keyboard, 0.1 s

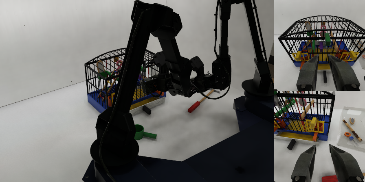R 174 575 1026, -64 43 63, 70 0 72, 33. L 32 510 963, -56 30 77, 81 0 59, 22. Camera 668, 0 50 87, 100 0 0

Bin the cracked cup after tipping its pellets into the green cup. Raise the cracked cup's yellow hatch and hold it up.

L> x1
